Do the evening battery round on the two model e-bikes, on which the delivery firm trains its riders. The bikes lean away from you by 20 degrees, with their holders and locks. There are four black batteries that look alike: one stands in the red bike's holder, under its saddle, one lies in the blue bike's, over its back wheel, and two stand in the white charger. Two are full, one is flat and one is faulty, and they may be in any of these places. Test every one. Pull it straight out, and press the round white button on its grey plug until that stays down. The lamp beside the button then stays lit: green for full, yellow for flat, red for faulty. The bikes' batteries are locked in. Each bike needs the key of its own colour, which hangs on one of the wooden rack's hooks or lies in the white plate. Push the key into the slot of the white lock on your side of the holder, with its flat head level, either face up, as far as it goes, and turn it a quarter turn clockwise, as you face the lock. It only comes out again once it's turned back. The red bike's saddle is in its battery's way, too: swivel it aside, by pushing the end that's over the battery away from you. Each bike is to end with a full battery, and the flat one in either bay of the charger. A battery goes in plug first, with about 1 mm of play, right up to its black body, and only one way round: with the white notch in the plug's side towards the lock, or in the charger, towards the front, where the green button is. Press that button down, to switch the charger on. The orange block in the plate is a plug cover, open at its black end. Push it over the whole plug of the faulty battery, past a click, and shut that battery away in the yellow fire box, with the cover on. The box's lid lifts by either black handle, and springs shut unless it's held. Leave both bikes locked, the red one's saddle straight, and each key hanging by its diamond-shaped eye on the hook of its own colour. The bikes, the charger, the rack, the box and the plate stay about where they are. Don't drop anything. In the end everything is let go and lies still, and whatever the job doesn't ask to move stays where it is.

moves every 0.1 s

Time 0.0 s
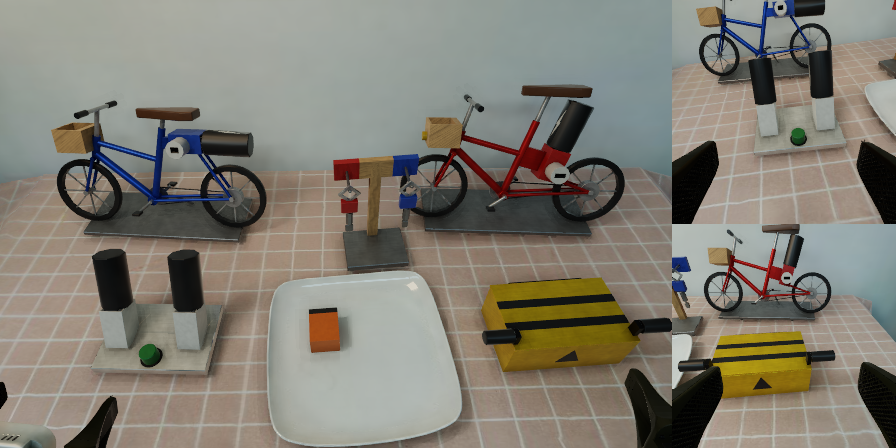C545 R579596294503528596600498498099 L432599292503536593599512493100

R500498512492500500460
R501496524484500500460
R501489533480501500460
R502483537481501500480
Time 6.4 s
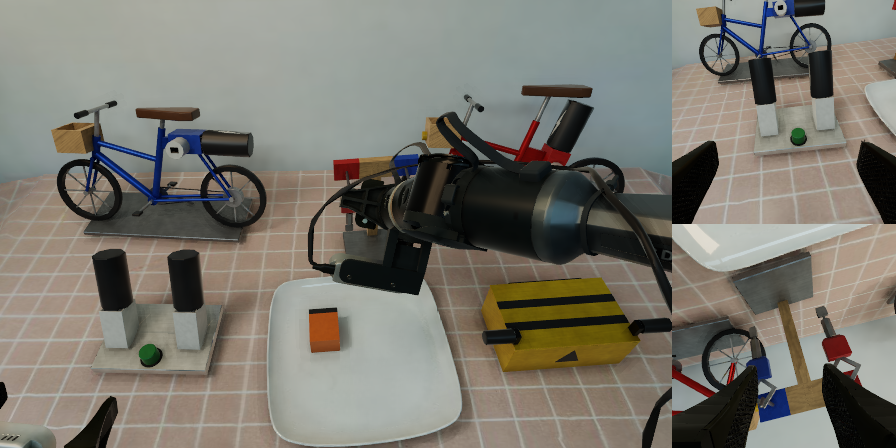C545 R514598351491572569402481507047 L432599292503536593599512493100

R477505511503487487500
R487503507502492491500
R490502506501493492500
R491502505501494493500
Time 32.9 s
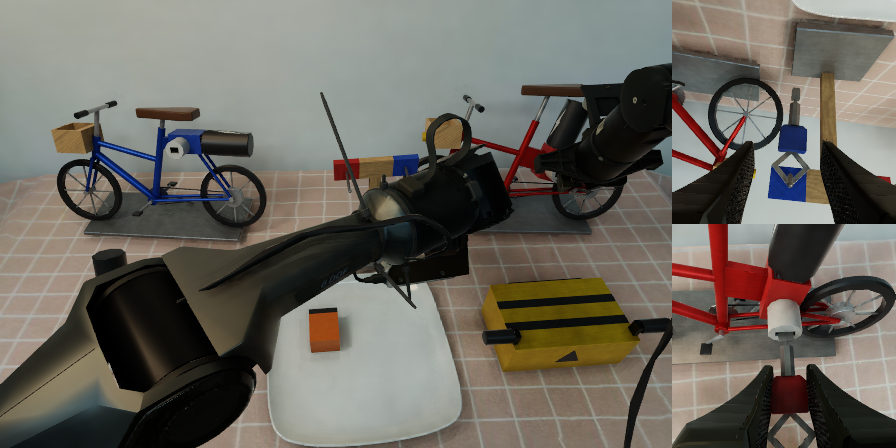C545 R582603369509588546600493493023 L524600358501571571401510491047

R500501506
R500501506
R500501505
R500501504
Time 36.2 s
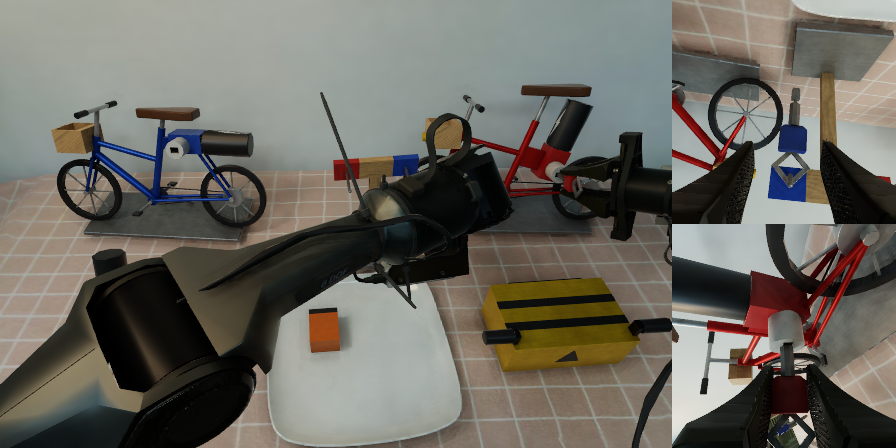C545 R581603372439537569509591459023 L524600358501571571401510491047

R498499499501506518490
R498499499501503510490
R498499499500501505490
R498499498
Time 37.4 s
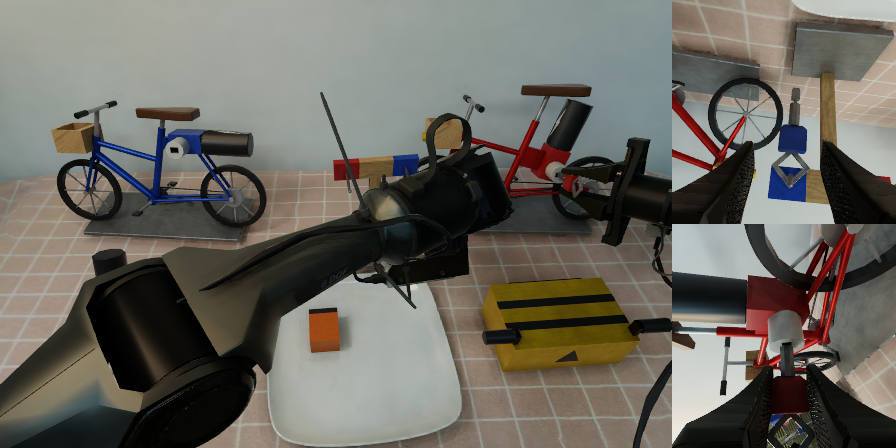C545 R581603372438530573496591459023 L524600358501571571401510491047

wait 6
R499500499500499500540 L499506506500501501500
R499500499500499500540 L498513513
R499500499500500500532 L498517517
R500501500500500499512 L500515518
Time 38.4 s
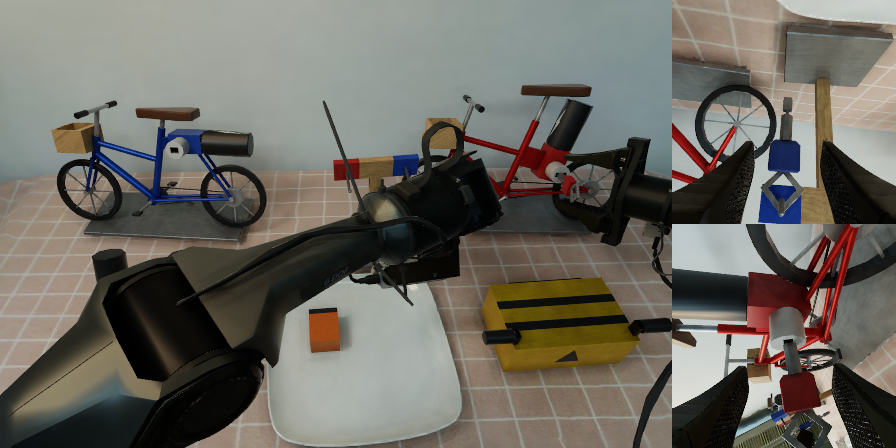C545 R581602372437529572495591459061 L523605361498572570401507491047

L503509515
L504505513502502499500
R500496489 L505501509502502499500
R500492479 L505499506502502499500
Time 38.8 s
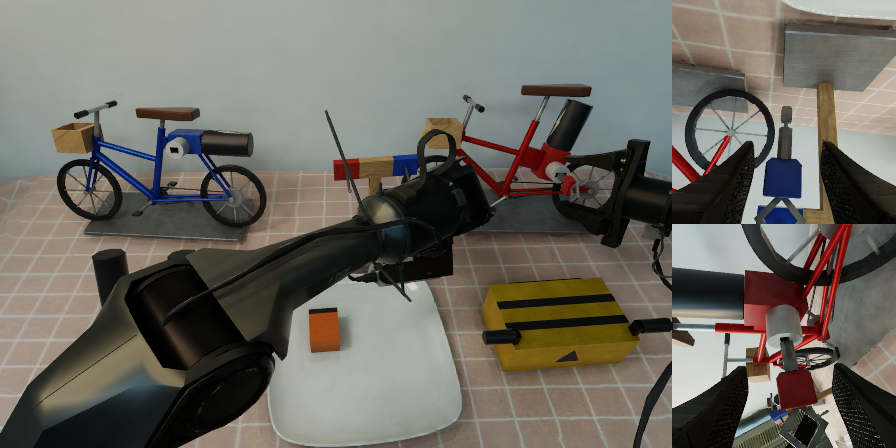C545 R581603370437530572495591458061 L522608364498572570401507491047

R497484469 L504496504
R494475465 L504495503
R493478474 L504495503
R490479474503497495500 L503495503501502499460
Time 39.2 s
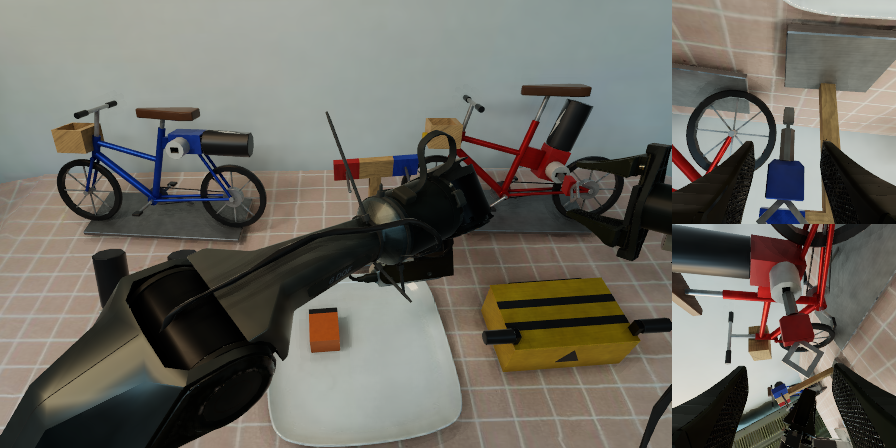C545 R579597361438530572496591458061 L523608364499572570401507491040

R487480470504496492500 L503495503501501499460
R490484476504496492500 L502496502501501499467
R491490480505494488500 L501498501501500499477
R492494483506492483500 L500500500500500499477
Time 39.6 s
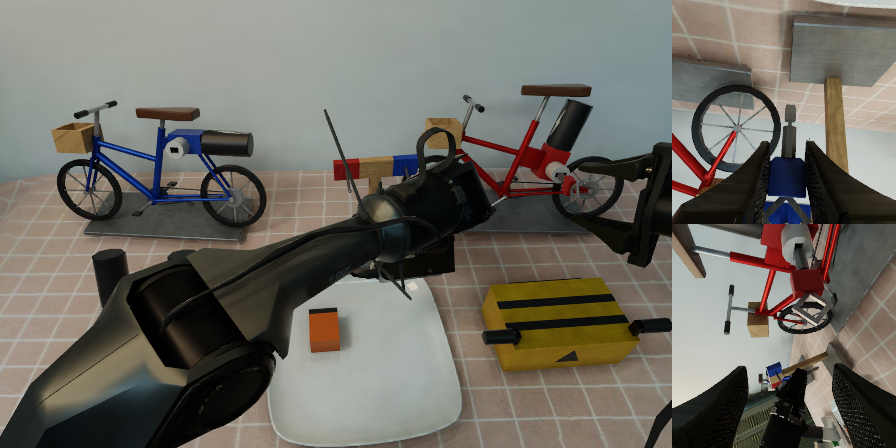C545 R575592353436533570506592462061 L524607365501571571401508493024

R492495482507491479500 L500500499500500500477
R492495483508490477500
R492495485509490477500
R492495486509490477500
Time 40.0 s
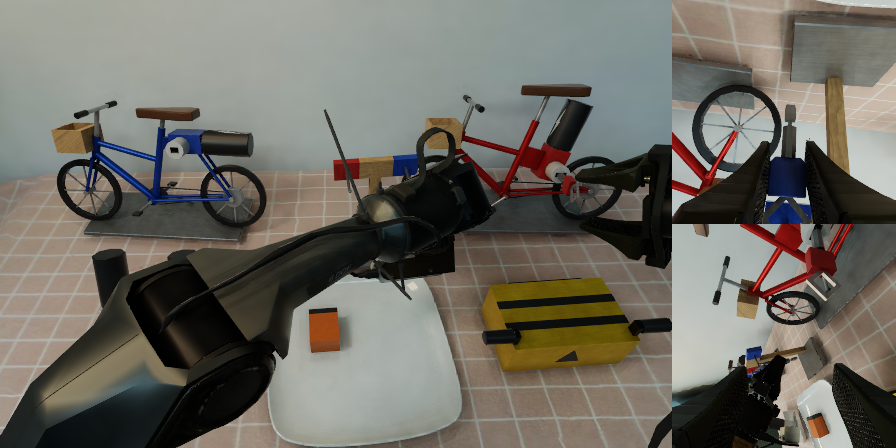C545 R573590348438542566531591472061 L524607365501571571401508493024

R493494488509490477500
R495494489509490477500
R496493491510491477500
R498492493510491477500
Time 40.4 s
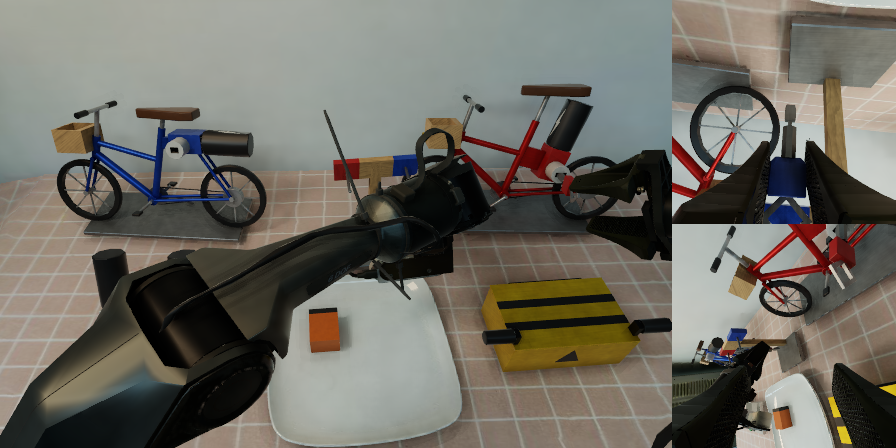C545 R571588344441550563554583485061 L523607365500571571401508493024

R499490496511491477500
R500489498511491477500
R500486501512491476500
R501484503513492476500
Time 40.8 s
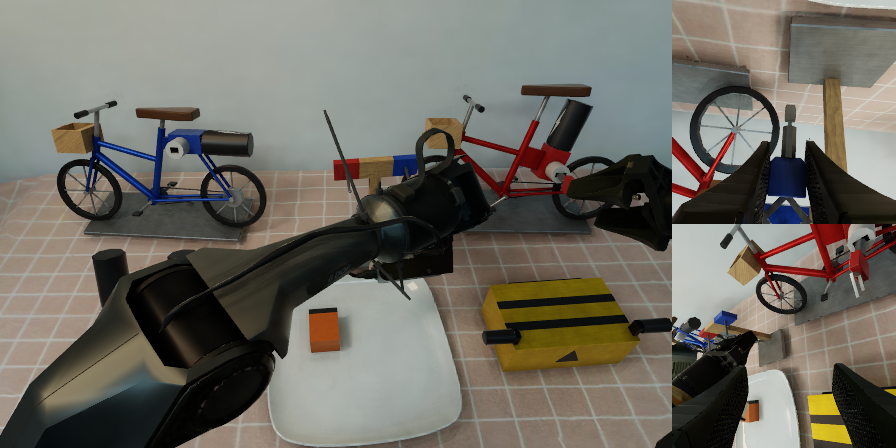C545 R571586342446557562573569500061 L523607365500571571401508493024

R502482505513492477500
R503481507513492477500
R504480508514493477500
R504479509514493477500
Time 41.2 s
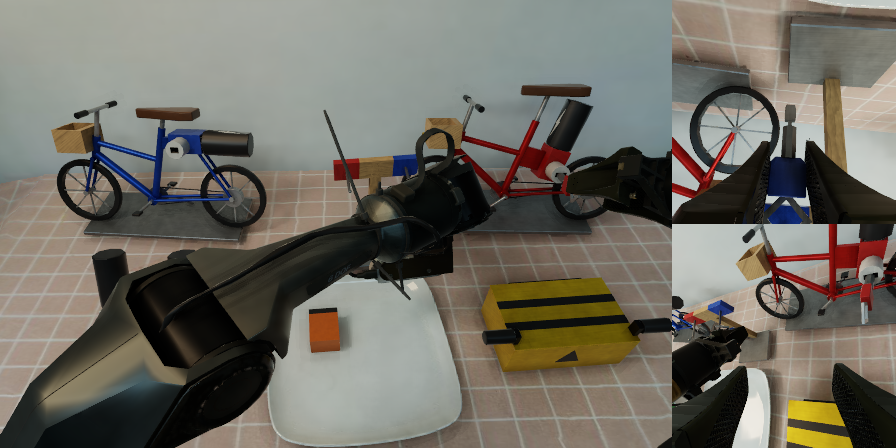C545 R570582343453561564585550515061 L523607365500571571401508493024

R504477511515493477500
R504475513515493477500
R504474514514494478500
R504475513513495480500
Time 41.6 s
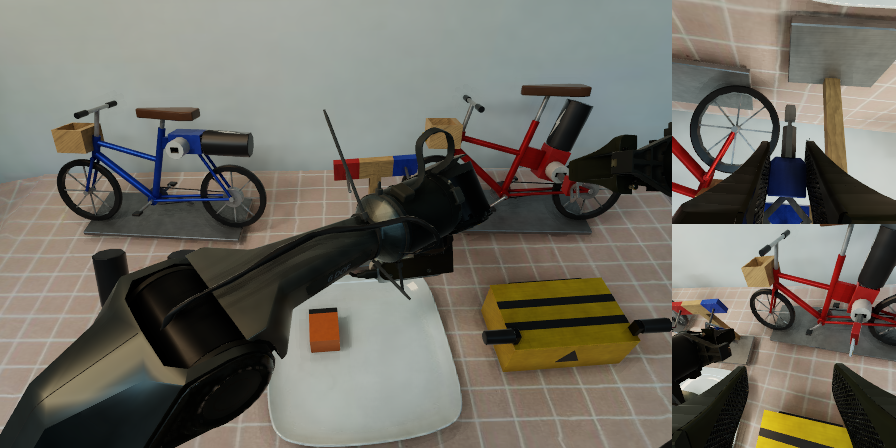C545 R571576346461563568592527528061 L523607365500571571401508493024

R504477512512496484500
R504480511510497487500
R503481510509498489500
R503482509509499490500
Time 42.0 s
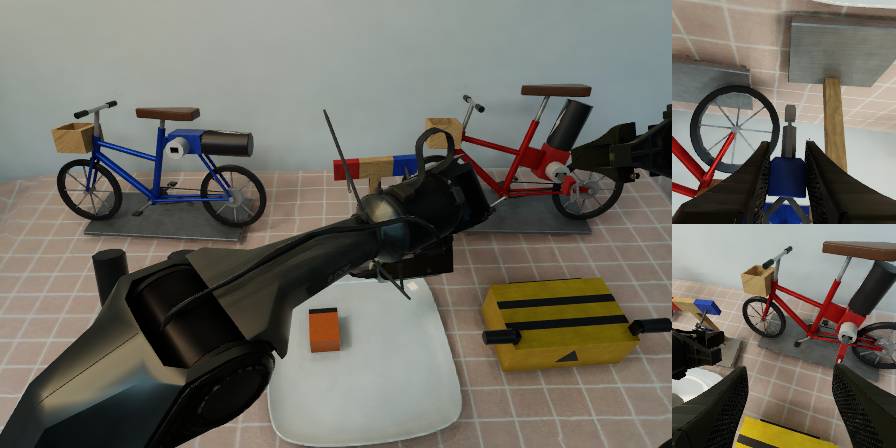C545 R572573349466562570593513534061 L523607365500571571401508493024

R502483509508499491500
R503482509508499492500
R503482509508499492500
R502485507507499494500
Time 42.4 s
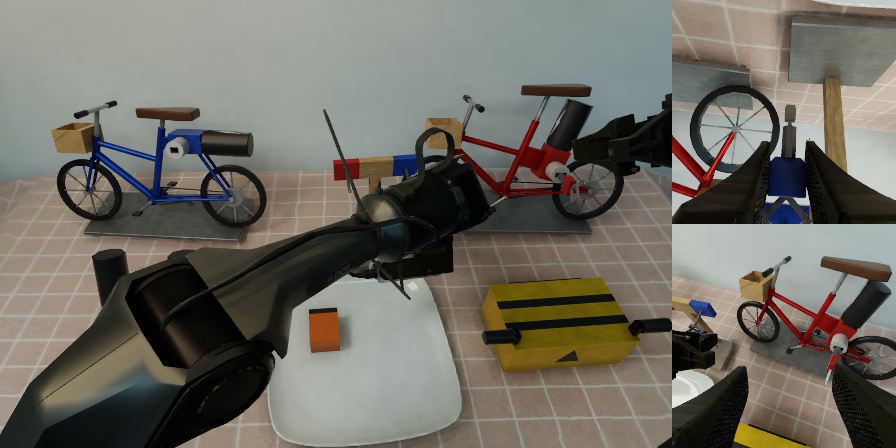C545 R572571350469561572593504537061 L523607365500571571401508493024

R502488506505500496500
R502489505504500497500
R502490504504501498500
R501491504504501499500
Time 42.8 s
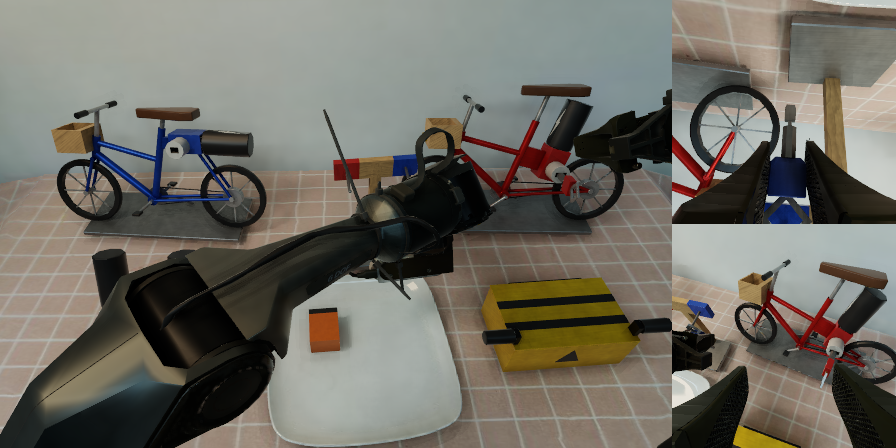C545 R572570351469561573593502537061 L523607365500571571401508493024

R501492503503501499500
R501493503503501499500
R500493502
R500495501
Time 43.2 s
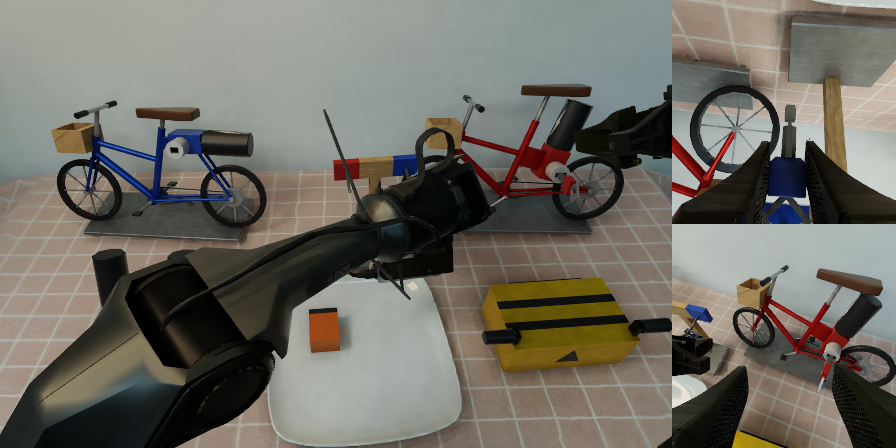C545 R572568352470560575593500537061 L523607365500571571401508493024

R500497500
hold
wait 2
L500496499
L500492498
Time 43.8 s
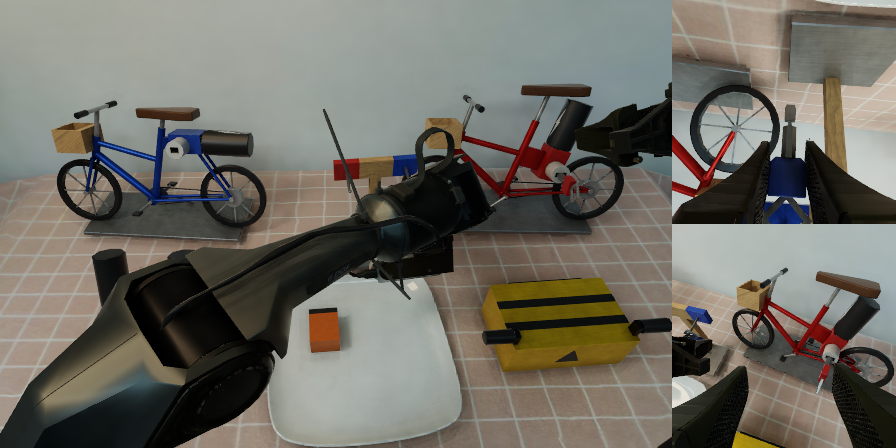C545 R572568352471559575593500537061 L523607365501571571401508493024

L500489493
L502488489
L503489479
L504493471
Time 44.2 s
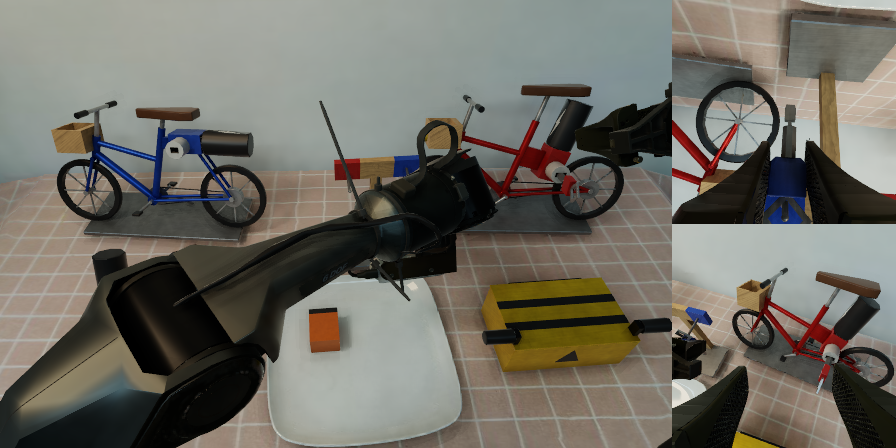C545 R572568352471559575593500537061 L523603361501571571401508493024

L497490466500497497490
L490489464500494495490
L477490469499488491490
L469490475499485489490
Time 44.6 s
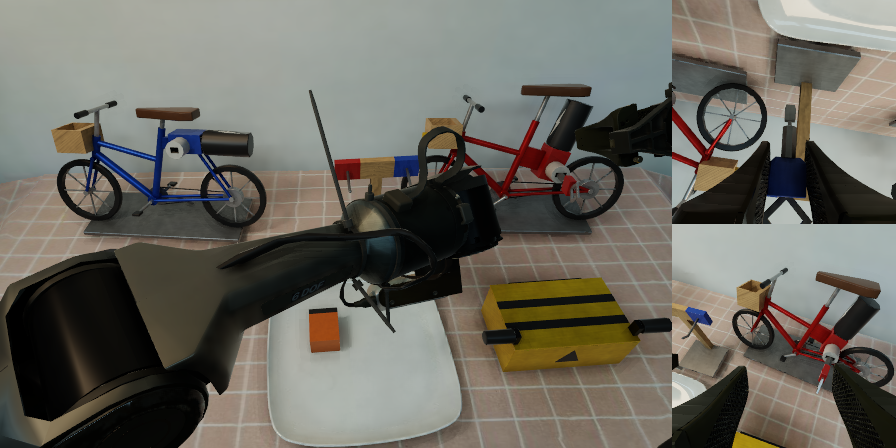C545 R572568352471559575593500537061 L518599350498571570402514484024

L474492485500488491490
L473492487500487490490
L470492486500486489490
L476494489500488490490
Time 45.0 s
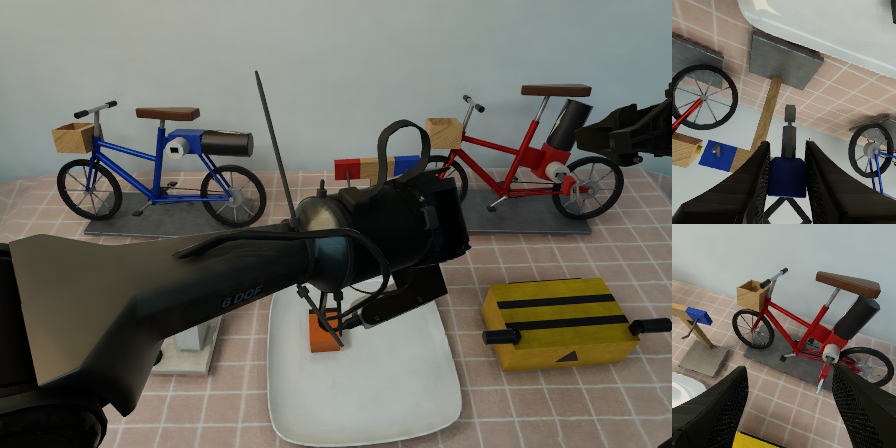C545 R572568352471559575593500537061 L510596345495571570407522471024

L475493489500487489490
L472493489500485488490
L467492487499482486490
L466492487499480485490
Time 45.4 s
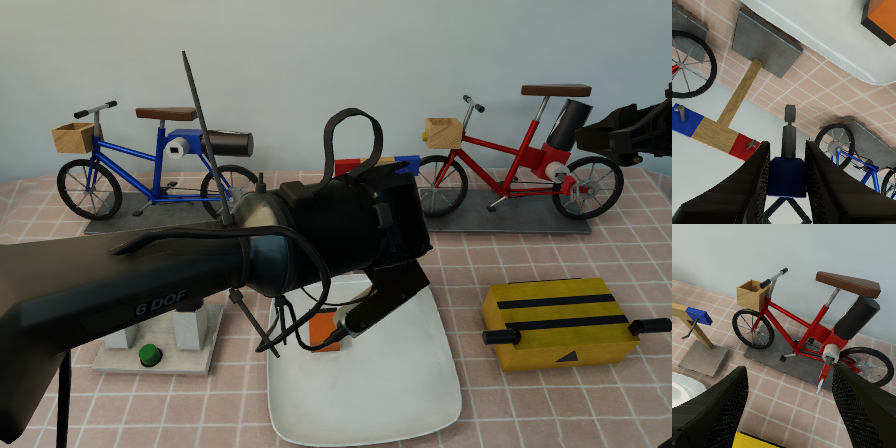C545 R572568352471559575593500537061 L499591341492571570418536454024

L467493487499480485490
L468495486498480484490
L469496486498479484490
L469496487497479485490
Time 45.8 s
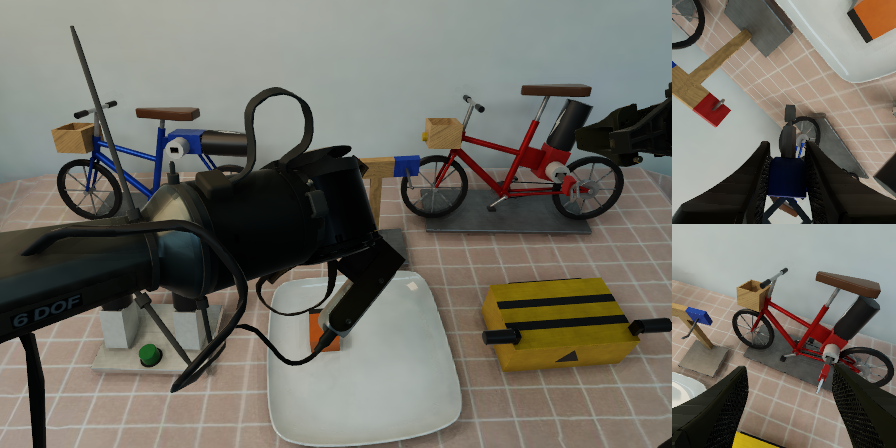C545 R572568352471559575593500537061 L489587337490573568437548439024

L470497487497479485490
L471497488497480486490
L480500491498485490490
L483501493498486491490
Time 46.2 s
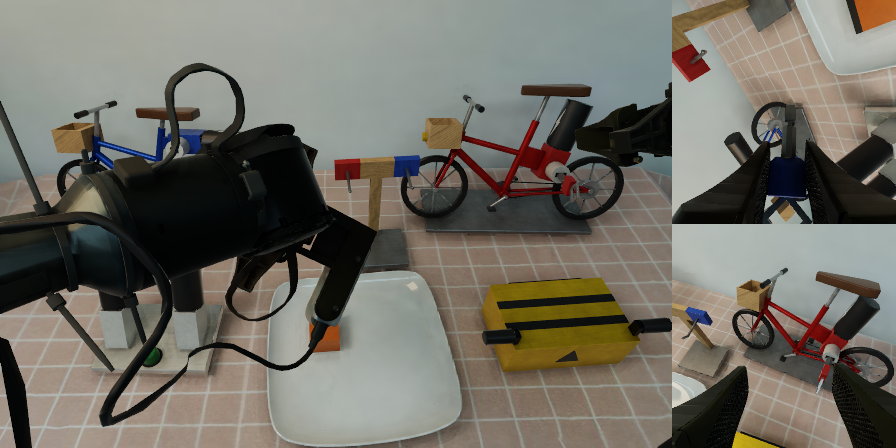C545 R572568352471559575593500537061 L481585334487574566456555429024

L485502494498487491490
L485502494497487491490
L489502495497490493490
L491503495498492494490
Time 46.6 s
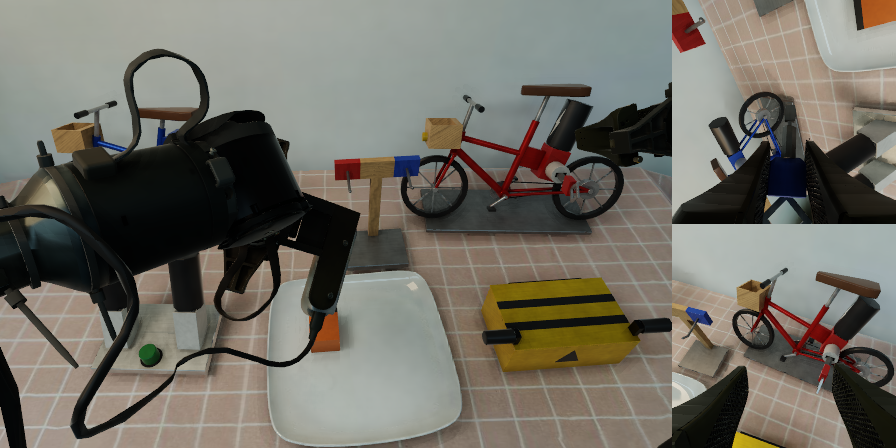C545 R572568352471559575593500537061 L477584333486576564470558424024

L491503496498492494490
L491503496498492494490
L491503496498492494490
L491503496498492494490
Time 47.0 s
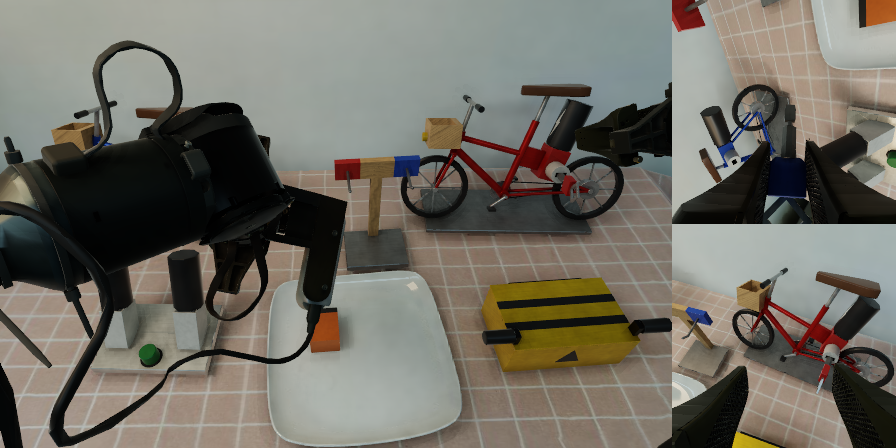C545 R572568352471559575593500537061 L474583333485577562480560422024

L493503497498493495490
L496504497498495496490
L499505497498497498490
L500505498498498499490
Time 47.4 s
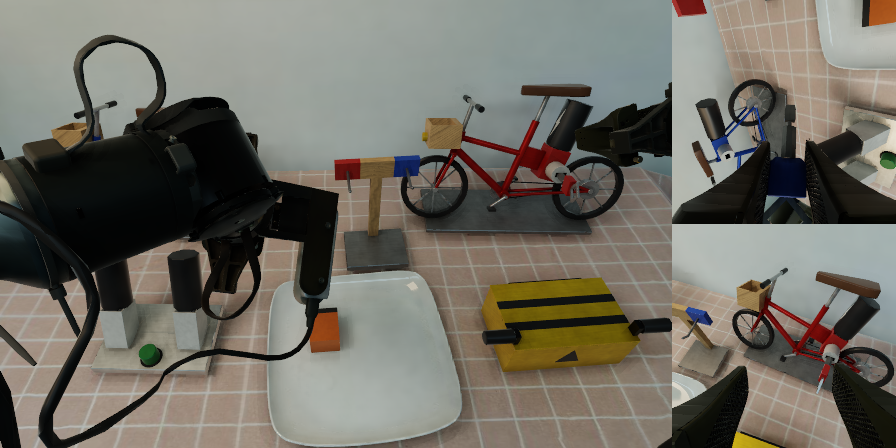C545 R572568352471559575593500537061 L472583332485577562486560421024

L500505498
L500505498
L500504498
L500504499
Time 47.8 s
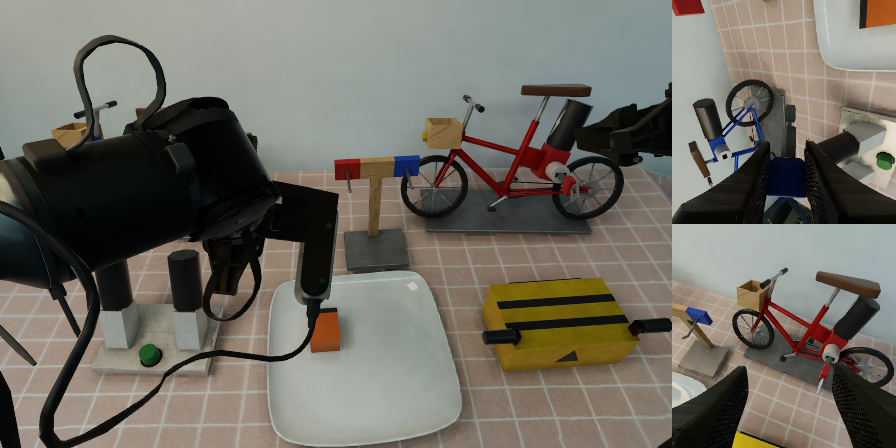C545 R572568352471559575593500537061 L472583332485578561487559421024

L499503500
L500502500
L500502500
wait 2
L493500499499494495490
L486498499499488491490
